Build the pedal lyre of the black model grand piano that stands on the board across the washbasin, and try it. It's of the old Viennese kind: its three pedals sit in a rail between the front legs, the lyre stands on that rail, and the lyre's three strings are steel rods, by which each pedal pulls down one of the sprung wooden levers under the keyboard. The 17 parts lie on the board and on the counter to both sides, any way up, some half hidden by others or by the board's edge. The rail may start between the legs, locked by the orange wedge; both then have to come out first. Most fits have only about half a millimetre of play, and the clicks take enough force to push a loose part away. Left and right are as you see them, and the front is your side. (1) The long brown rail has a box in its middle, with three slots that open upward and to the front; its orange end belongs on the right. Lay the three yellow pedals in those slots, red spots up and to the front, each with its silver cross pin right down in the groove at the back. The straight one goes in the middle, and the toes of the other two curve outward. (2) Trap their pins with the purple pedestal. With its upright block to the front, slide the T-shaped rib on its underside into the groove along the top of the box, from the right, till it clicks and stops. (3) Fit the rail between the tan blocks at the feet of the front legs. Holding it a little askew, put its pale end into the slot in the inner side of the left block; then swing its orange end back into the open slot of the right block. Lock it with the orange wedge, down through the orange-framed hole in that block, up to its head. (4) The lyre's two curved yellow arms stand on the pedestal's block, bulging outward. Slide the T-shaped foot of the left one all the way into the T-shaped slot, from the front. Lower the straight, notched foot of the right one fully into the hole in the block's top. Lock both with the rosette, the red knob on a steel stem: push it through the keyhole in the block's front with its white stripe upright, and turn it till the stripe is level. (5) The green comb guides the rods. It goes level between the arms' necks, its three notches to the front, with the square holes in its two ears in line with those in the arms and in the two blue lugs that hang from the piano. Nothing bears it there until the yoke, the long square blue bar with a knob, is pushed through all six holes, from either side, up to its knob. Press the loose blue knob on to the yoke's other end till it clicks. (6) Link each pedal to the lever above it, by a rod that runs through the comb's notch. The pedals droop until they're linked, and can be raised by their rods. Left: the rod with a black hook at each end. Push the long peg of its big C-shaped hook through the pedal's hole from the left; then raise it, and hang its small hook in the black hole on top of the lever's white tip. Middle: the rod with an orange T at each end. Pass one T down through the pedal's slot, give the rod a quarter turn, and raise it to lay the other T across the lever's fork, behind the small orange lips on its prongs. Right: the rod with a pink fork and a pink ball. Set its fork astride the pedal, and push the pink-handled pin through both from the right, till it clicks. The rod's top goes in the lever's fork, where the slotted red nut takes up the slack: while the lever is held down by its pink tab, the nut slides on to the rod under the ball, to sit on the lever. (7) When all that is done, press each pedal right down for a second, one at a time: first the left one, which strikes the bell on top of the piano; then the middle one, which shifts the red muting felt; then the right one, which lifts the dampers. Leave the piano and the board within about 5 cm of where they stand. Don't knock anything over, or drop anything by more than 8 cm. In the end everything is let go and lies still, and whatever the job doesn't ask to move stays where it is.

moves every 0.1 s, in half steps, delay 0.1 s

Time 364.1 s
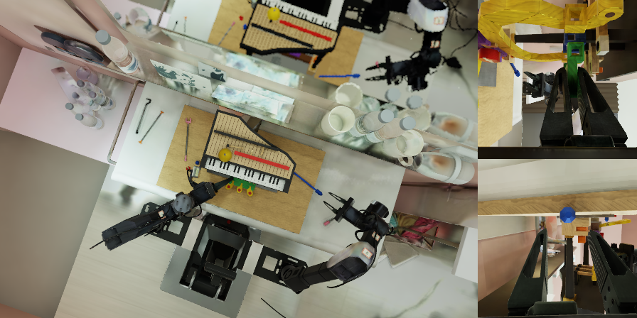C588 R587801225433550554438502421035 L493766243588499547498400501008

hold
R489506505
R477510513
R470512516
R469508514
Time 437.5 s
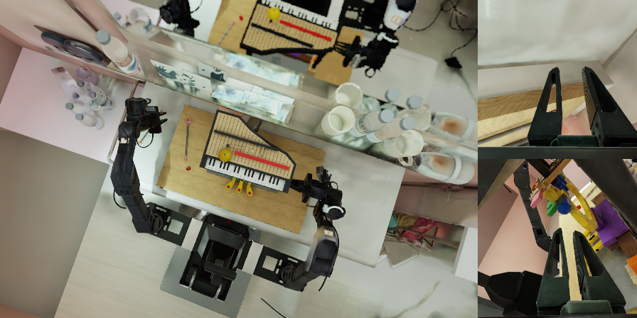C588 R539765241404499528520570568008 L422807308536586537489465593019

L467512492480466500500
L467510492480466500500
L467512490480466500500
L469510490482464500500
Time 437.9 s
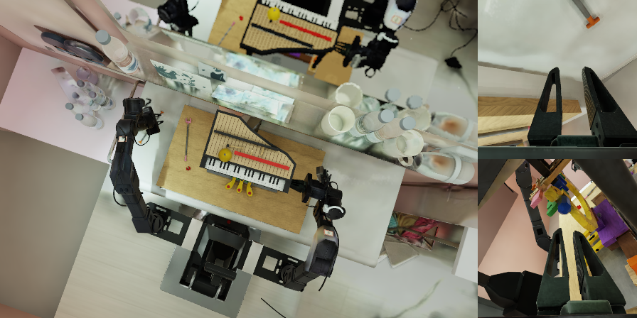C588 R539765241404499528520570568008 L417809307528591532466479592019

L468510488482464502500
L468510486482466502500
L468510486482464502500
L466508486482464502500
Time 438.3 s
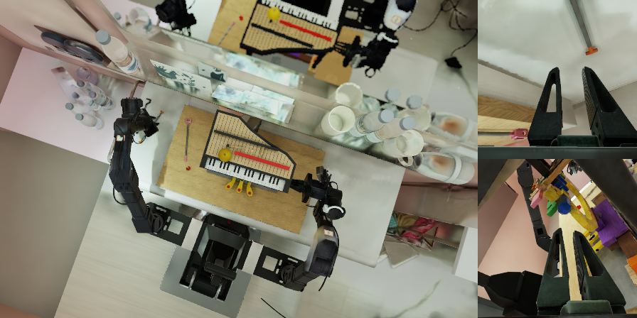C588 R539765241404499528520570568008 L411811304520594526444490582019

L470506487484468502500
L477506493490478503500
L481504492492482503500
L483504490490482503500
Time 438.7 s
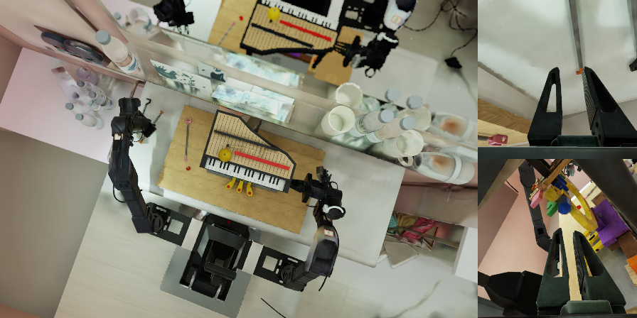C588 R539765241404499528520570568008 L407812302514597520428496569019

L481504492490482503500
L481506494492482503500
L481506492494482503500
L481504490492482503500
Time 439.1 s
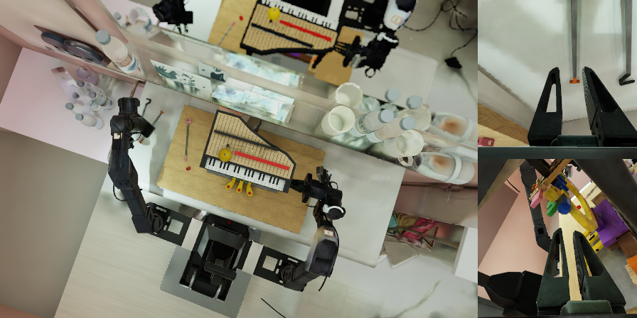C588 R539765241404499528520570568008 L405812301511598517421498561019

L485502492494490501500
L492500499
L494502501
L496504498
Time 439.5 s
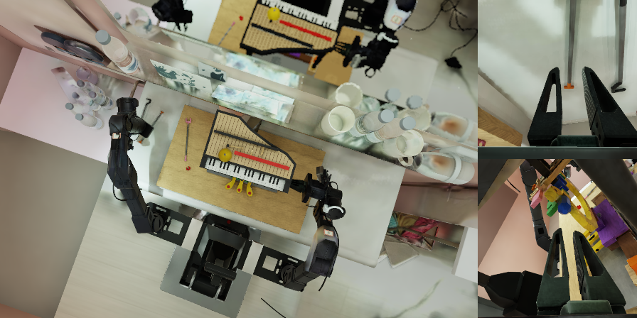C588 R539765241404499528520570568008 L403812300510598515418499557019

L496504498
L496502498
L496500498
L496500500
L496500500
L496514498500494502500
L496528496500488502500
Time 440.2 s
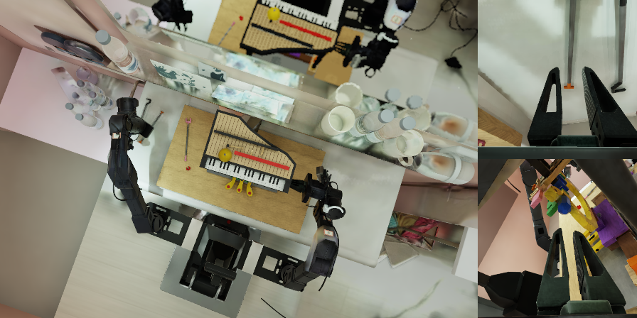C588 R539765241404499528520570568008 L403813300510598516417499556019

L497536494500490502500
L498532496500494502500
L498526496500494502500
L498516498
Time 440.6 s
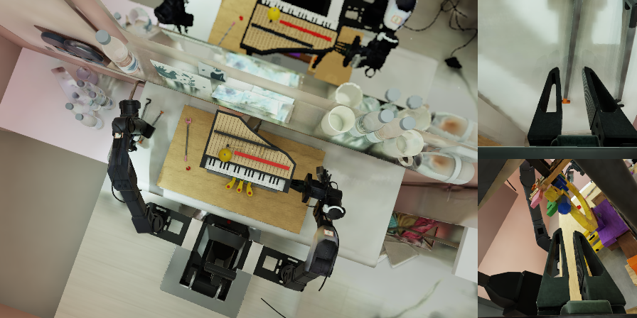C588 R539765241404499528520570568008 L402820300508598516414499551019

L500512498
L500510502
L500514500
L500516502
